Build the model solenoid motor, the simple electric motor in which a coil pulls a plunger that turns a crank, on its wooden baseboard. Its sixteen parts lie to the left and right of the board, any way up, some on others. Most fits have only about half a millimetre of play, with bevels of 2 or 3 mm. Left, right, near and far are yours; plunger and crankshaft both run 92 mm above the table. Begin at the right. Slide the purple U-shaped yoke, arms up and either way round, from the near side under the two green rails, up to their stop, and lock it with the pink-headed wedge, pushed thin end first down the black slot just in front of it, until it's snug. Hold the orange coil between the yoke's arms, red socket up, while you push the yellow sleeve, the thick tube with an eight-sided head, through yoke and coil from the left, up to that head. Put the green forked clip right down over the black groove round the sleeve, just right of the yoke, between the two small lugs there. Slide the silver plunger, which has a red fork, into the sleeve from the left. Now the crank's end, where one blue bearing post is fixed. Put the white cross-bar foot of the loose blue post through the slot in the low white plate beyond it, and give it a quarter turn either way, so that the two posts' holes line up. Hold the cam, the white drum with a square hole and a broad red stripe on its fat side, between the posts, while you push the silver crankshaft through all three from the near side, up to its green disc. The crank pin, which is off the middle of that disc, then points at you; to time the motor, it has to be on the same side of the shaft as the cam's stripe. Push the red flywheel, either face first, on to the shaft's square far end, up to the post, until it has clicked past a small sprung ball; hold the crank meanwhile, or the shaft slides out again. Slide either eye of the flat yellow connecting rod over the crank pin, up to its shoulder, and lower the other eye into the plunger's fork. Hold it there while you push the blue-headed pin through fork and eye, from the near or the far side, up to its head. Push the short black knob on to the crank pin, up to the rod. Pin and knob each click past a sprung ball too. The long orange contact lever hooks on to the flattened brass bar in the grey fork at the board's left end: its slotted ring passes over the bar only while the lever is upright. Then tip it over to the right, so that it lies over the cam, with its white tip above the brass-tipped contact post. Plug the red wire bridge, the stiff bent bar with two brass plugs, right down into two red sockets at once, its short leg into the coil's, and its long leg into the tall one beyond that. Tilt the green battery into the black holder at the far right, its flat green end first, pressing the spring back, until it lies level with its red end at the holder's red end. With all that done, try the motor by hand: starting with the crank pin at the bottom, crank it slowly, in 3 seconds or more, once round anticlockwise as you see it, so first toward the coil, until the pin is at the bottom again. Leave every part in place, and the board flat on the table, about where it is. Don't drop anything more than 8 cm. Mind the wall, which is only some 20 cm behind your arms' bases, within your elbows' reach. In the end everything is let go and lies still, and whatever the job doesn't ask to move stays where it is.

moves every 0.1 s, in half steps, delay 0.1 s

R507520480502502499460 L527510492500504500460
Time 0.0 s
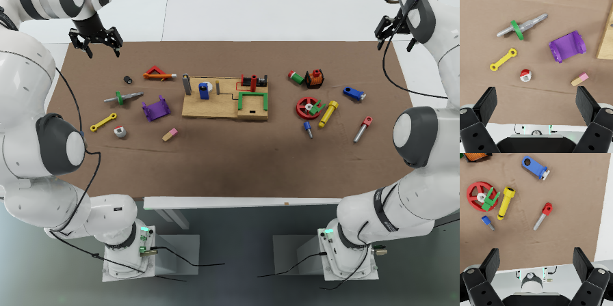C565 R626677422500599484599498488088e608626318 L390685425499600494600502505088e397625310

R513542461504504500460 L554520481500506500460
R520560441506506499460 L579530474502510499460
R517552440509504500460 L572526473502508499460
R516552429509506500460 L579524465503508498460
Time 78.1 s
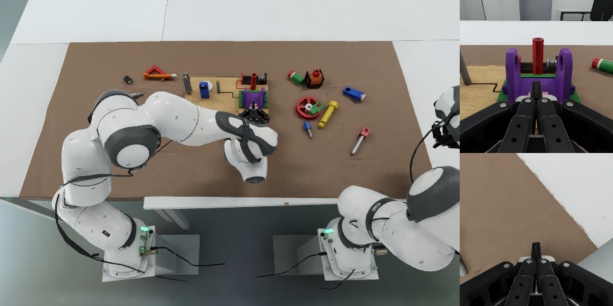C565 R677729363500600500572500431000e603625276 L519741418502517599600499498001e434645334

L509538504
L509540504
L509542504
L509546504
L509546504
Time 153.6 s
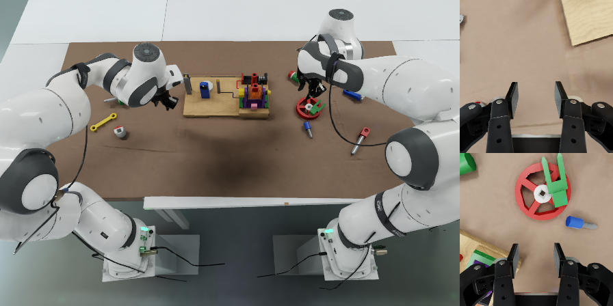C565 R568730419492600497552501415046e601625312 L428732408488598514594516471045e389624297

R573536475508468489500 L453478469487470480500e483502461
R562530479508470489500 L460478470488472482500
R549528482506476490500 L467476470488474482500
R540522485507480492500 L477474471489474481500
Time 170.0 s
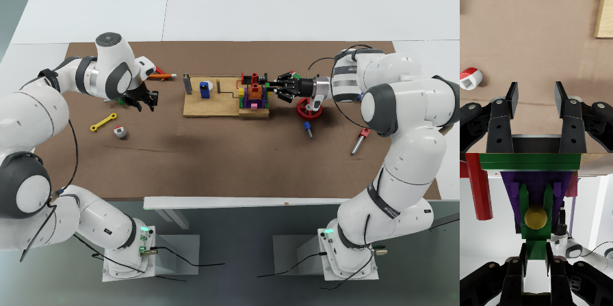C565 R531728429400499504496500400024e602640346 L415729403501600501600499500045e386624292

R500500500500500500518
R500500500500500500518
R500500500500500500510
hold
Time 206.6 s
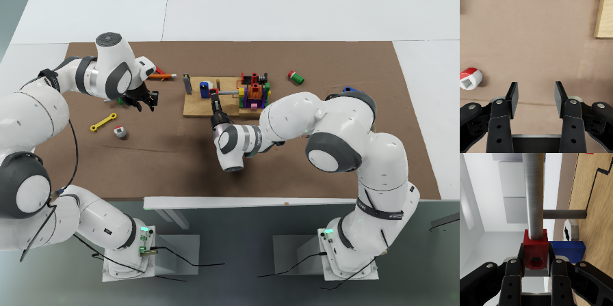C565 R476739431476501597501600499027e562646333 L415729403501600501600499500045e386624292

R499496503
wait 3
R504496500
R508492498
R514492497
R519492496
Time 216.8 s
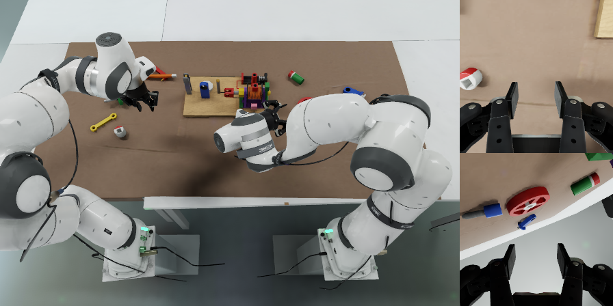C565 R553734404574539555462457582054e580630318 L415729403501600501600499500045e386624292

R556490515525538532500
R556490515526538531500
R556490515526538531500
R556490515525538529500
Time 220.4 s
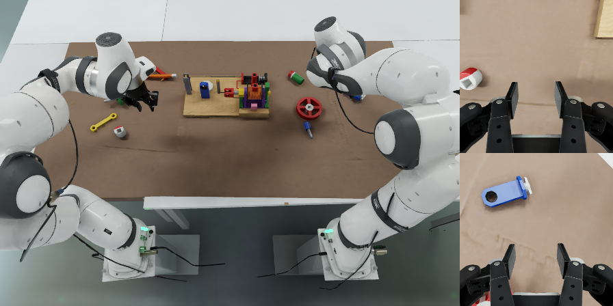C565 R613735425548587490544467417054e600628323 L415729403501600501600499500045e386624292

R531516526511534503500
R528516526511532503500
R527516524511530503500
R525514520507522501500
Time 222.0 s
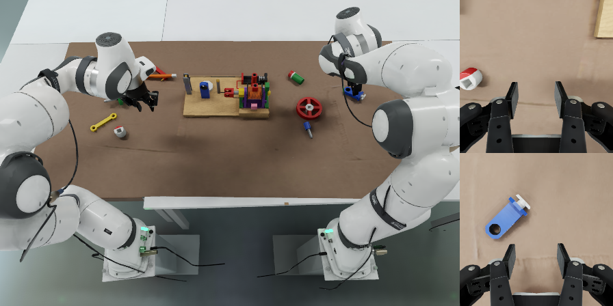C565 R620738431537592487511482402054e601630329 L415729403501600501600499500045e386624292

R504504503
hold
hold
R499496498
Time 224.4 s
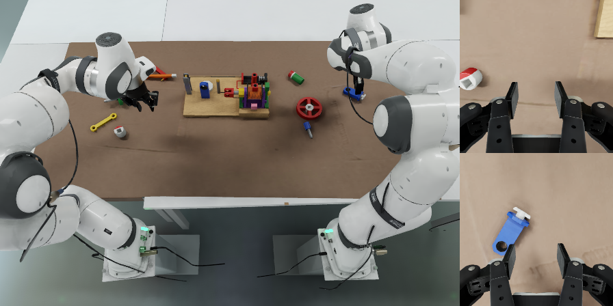C565 R625738433529595486484490402054e603631331 L415729403501600501600499500045e386624292

R516530546517554509500
R516530546515556510500
R516530546515556510500
R515534544514550508500
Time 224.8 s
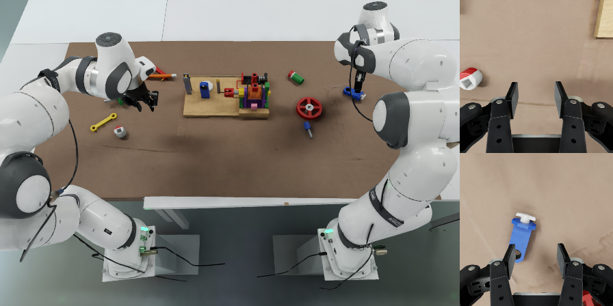C565 R627740436521597487458497409054e604632333 L415729403501600501600499500045e386624292

R514536538511540508500
R510538534507532505500
R506530527506522503500
R504528523504514503500
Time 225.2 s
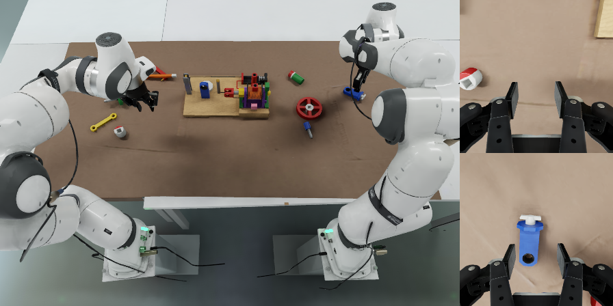C565 R630744439515598488442499419054e604633336 L415729403501600501600499500045e386624292

R502528520504508503500
R502530520503506501500
R503532517
R502532515
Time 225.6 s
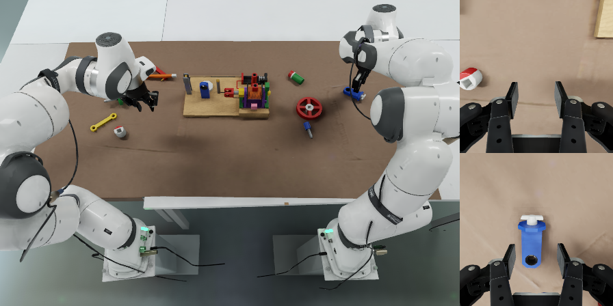C565 R630746440515598488439500421054e604634338 L415729403501600501600499500045e386624292

R502526515
R501522513
R501516513
R501514513
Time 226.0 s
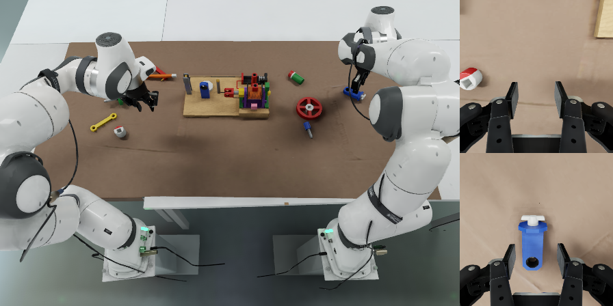C565 R630748440515598488439500421054e604635339 L415729403501600501600499500045e386624292

R501514513
R500514512
R501514511
R500510509
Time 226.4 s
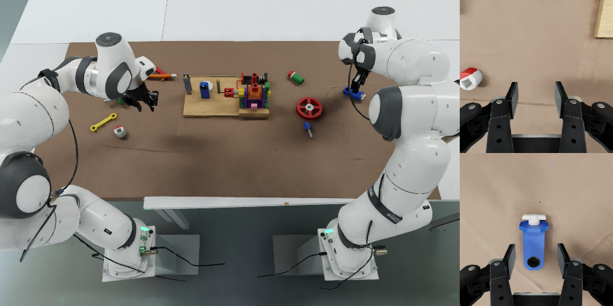C565 R630748441514598489438500421054e604635339 L415729403501600501600499500045e386624292

R498506505
R496500505
R496496505
R497496502
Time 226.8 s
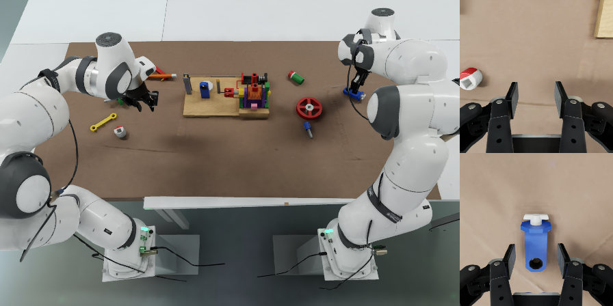C565 R630750441514598489438500422054e604636340 L415729403501600501600499500045e386624292

hold
hold
R503500496
R501500497
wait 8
R501516497
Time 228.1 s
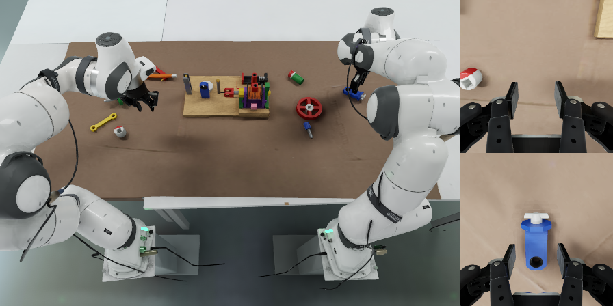C565 R630750442514598489438500422054e603636341 L415729403501600501600499500045e386624292

R503530496500498500500
R505538497
R503536498
R504532500
R506528499
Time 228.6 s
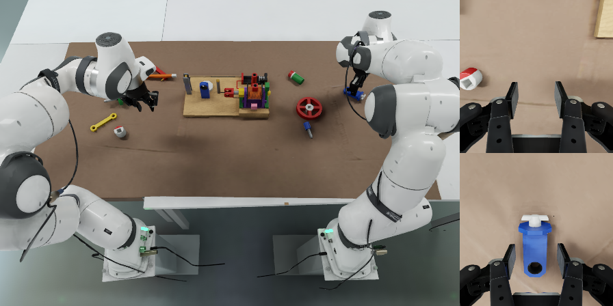C565 R630754441515598487438499422054e603637342 L415729403501600501600499500045e386624292

R506524499
R505524497
R508522498
R508524498
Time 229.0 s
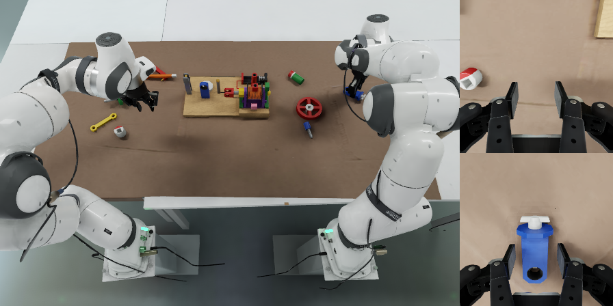C565 R630757441515598487438499422054e603638343 L415729403501600501600499500045e386624292

R508520498
R506514499
R506510499
R504506500
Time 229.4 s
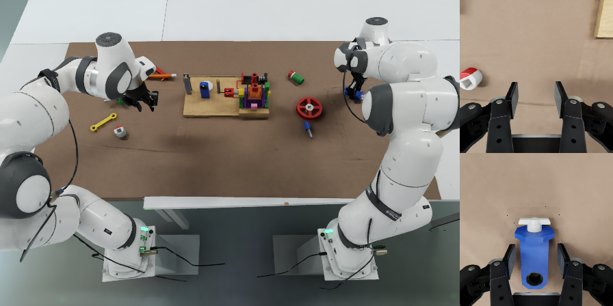C565 R631759441515598487437499422054e603639344 L415729403501600501600499500045e386624292

R504504500504496503500
R506502499
R503500498
hold
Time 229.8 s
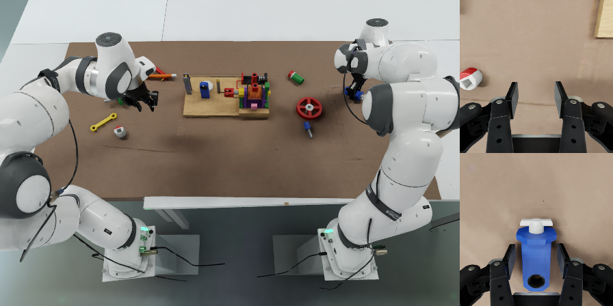C565 R631760441515598488438500422054e603639344 L415729403501600501600499500045e386624292

R499496498
R496496497
R496496497
R496496497
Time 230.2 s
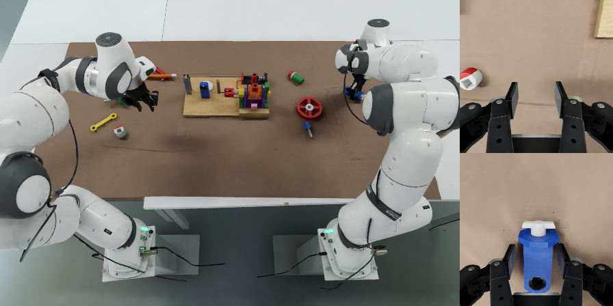C565 R632760441514598489439500421054e603639344 L415729403501600501600499500045e386624292

R496496497
R496496497
R498496497
hold
hold
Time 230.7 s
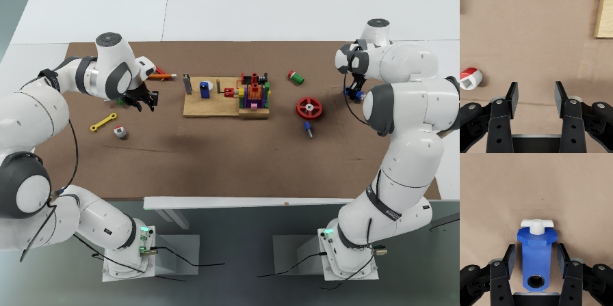C565 R631760441514598489439500421054e603638344 L415729403501600501600499500045e386624292

hold
hold
hold
R500502500500500500460
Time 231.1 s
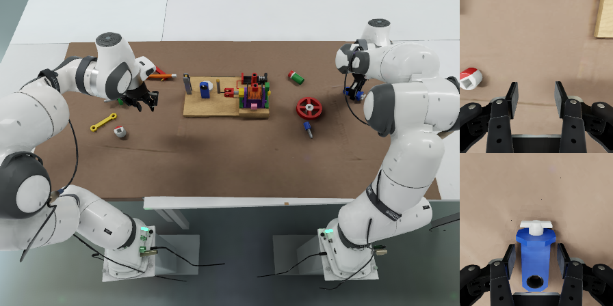C565 R631760440514598489439500421054e603638343 L415729403501600501600499500045e386624292

R501502502500500500460
R501502502500500500460
R501500502500500500466
R501500502500500500467
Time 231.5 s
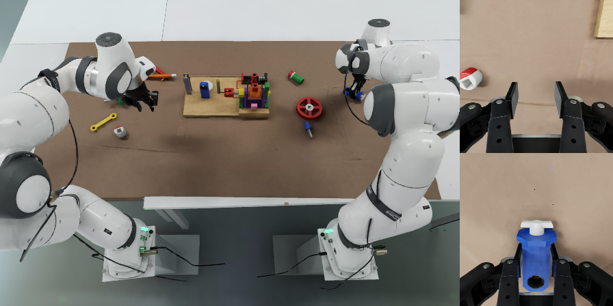C565 R631760440514598489439500421033e603638343 L415729403501600501600499500045e386624292

R501500502500500500467
R501500502500500500467
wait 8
L517490502503514496500
L534480504507530492500
L556466506512544489500
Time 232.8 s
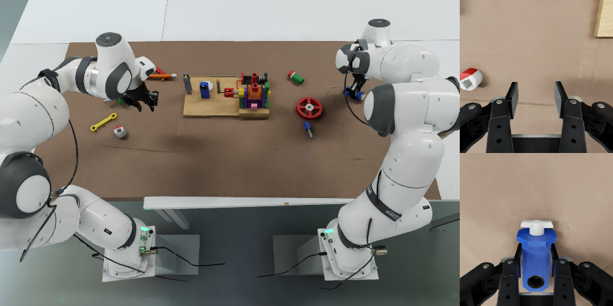C565 R632760440514598489439500421033e603638344 L415729403501600501600499499045e386624292

L574452505514548483500
L588440501513550482505
L592432501512550480505
L572442501509536483505
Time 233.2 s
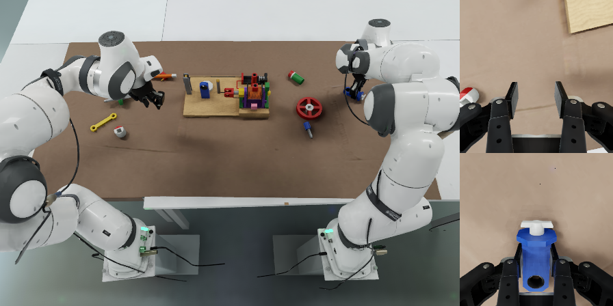C565 R632760440514598489439500421033e603638344 L424725404506600506596496473048e385624291

L572442501509534483500
L576442501509536483500
L573444500507534484500
L579440502507534484500
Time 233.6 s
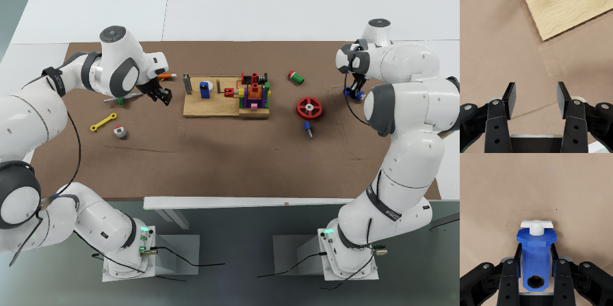C565 R632760440514598489439500421033e603638344 L434718405512599509589493456050e383624290

L584436503507536484500
L581438501506534485500
L583436502506536485500
L585436501507536487500
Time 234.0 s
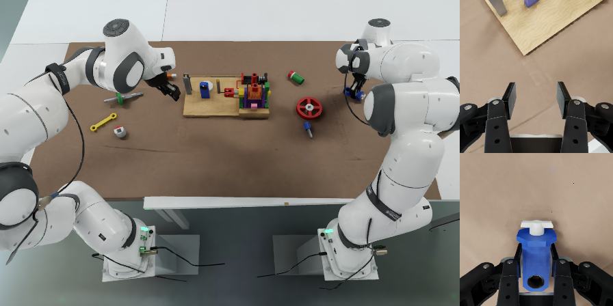C565 R632760441514598489439500421033e603638344 L444711405519598511580491441050e382625291

L583440502505534488500
R493474499501500502490 L595434502506540485500
R486448496503498505490 L609430506506546485500
R462432489506494515490 L610434508507546487500
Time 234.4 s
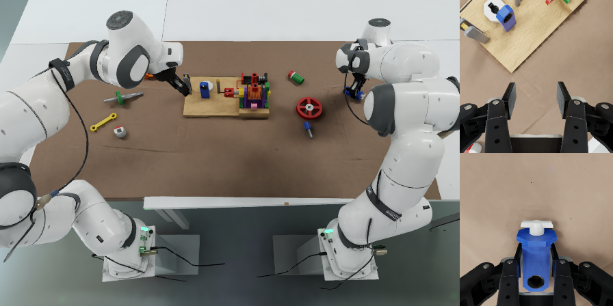C565 R631759441514599490439500421033e603638343 L456703405527596512568491427050e382625292

R439422477507488526490 L605442512505542488500
R426422466509486529490 L597450514504538491500
R417430454509486529490 L591458516504536491500
R415440446509488529490 L587462516504536491500
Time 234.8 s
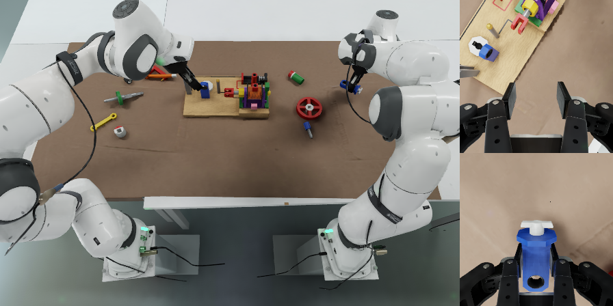C565 R623750442503600495443497418033e604634338 L469694405534593511551491414050e383624296

R412446444507488528490 L585462512504534491500
R433460450505490522490 L569470512503528494500
R432464451504490520490 L568472510503528494500
R427464451506490519490 L569472509502528492500
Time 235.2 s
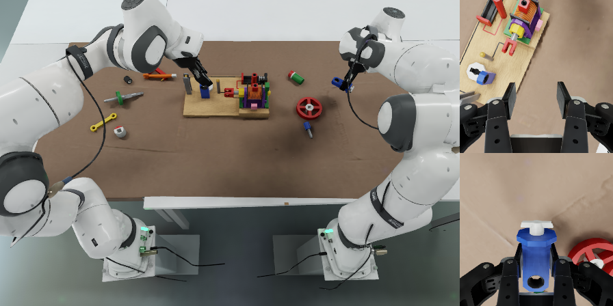C565 R611742439490599499449494414033e605630329 L478690406539592509537493407050e387624300

R417462450505490522490 L576470508502532492500
R431468454505492518490 L565476510502526492500
R428466453505492518490 L565480510503528494500
R423466452506492519490 L565482510502530492500
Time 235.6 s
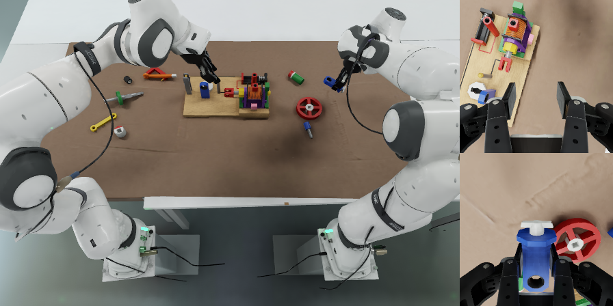C565 R601737436480598502453492412033e605628324 L486686407543590506524495403050e390624303

R413464450507490521490 L568482508504532491500
R426470454506492515490 L559484508502526492500
R426470454506492515490 L559490508503526494500
R422470454507492517490 L561494507503528494500
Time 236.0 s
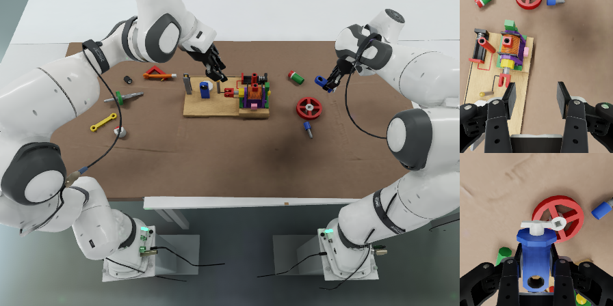C565 R590733432471596504458491410033e605626318 L492685407546589503511497401050e394624305

R414468452509492520490 L566498507504530491500
R430474457507494517490 L557498507503524494500
R430474457507494517490 L550508507502518495500
R426474457507492517490 L544514505500512496500
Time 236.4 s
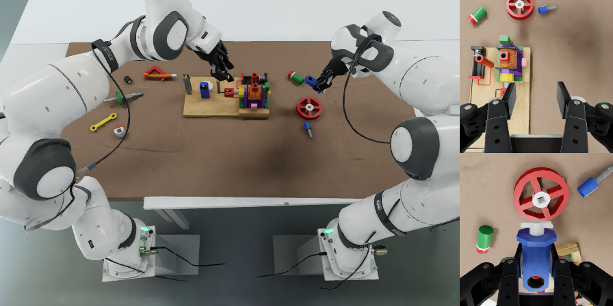C565 R578729429462592505462489408033e605625314 L498685407548587500499500400050e398624308

R416472455510492517490 L543518503500510496500
R430478461508494514490 L537514505500506496500
R428476458509494516490 L536514507
R426474457510492517490 L536514507
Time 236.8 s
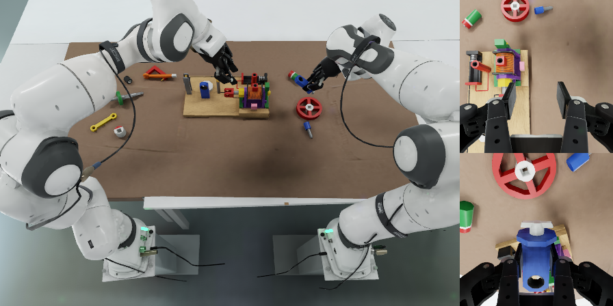C565 R566725426454589506467489406033e605624310 L501689407548588498496500400050e401625309

R417472454509492520490 L536516507
R434478459508494514490 L533514507
R431478458508494514490 L529510507
R427476459510492517490 L525504504
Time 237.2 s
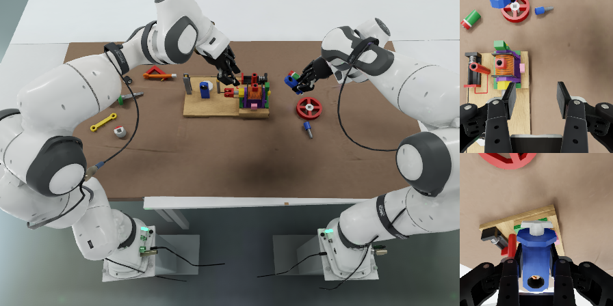C565 R555721423446584507472490405033e606624307 L503691407548588498496500400050e402625310

R416474455509492520490 L523500503
R434478459507494517490 L523498503
R432478460507494517490 L523498503
R428476458511492519490 L518500504
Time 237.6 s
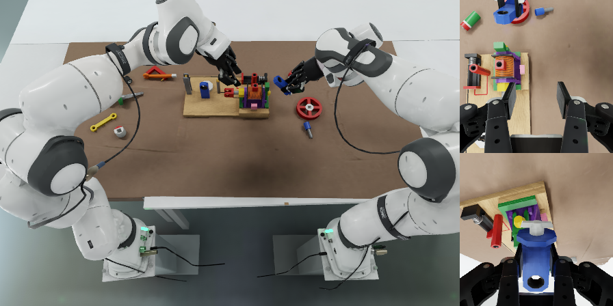C565 R543718419438578507477491403033e605623305 L504691407549587498495500400050e403625310

R418474456510490522490 L512502505
R434480459509492516490 L506500506
R434478459508492518490 L503498505
R432476460510492522490 L500496504
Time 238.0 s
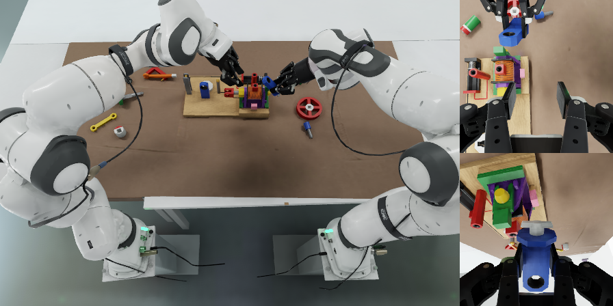C565 R532714416430571507483492402033e605623304 L506692407550586498495500400050e404625311

R432476460511492524490
R439480461509492520490
R450482464510492517490
R459484468509494516490
